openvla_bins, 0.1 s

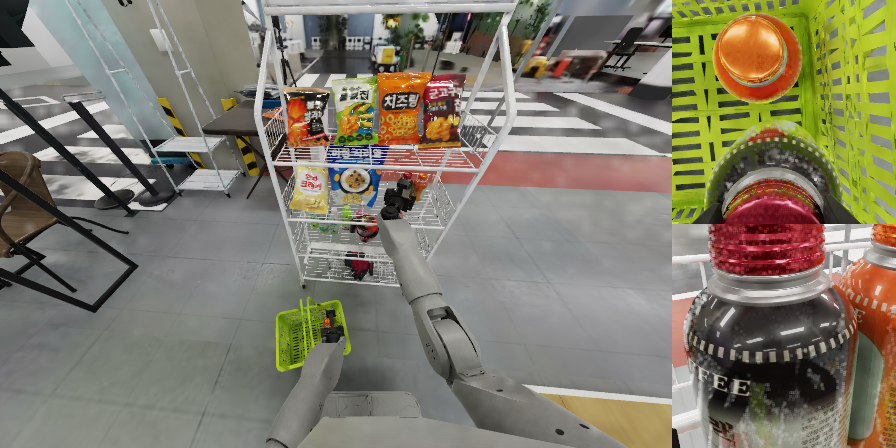R 308 -143 868, 50 -57 66, 86 37 -34, 83. L -18 524 903, -5 38 92, 99 -10 10, 38. Base. Camera 346, 0 -68 -73

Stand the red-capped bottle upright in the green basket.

133 125 130 128 132 133 235 124 137 136 126 128 128 0 128 128 128
